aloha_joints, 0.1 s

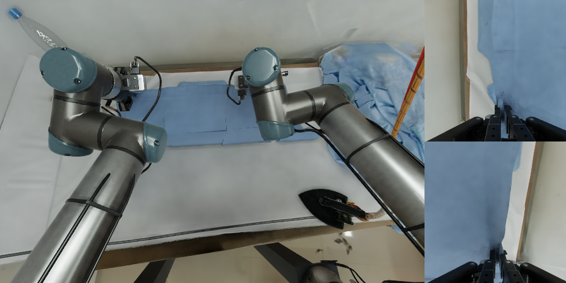R joints 101 -63 83 -130 -119 102, 721 -202 226, 37 -43 -82, 91 -2 42, 9. L joints 72 -70 91 -135 -83 -105, 726 279 228, 41 0 -91, -91 2 -41, 9. Camera 367 65 782, 28 -8 -96, -10 -99 5
[1.258, -1.219, 1.593, -2.354, -1.445, -1.838, 0.10, 1.755, -1.092, 1.450, -2.261, -2.082, 1.787, 0.11]

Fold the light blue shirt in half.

[1.267, -1.165, 1.564, -2.381, -1.450, -1.829, 0.00, 1.749, -1.039, 1.417, -2.284, -2.079, 1.780, 0.00]
